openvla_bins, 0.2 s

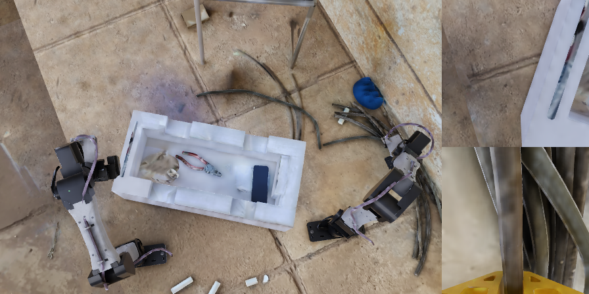R 666 58 1515, 37 12 92, 86 -42 -29, 8. L -375 52 1233, -5 -20 98, 99 -13 3, 94. Camera 1511, -1 -27 -96

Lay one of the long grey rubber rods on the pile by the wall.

128 128 128 128 128 128 0 128 128 128 128 128 128 255
